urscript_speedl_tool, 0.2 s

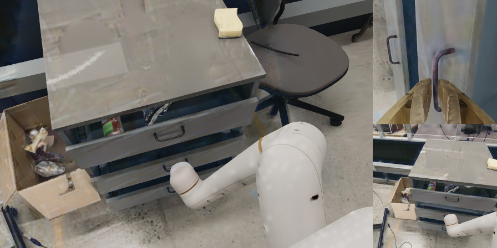R -33 1073 446, -18 82 55, -25 -58 78, 8. Camera 682, 0 86 52, 100 0 0

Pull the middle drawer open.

speedl(in_tool([-0.003, -0.004, 0.000, 0.02, -0.01, -0.02]), a=5)
rq_move(255)
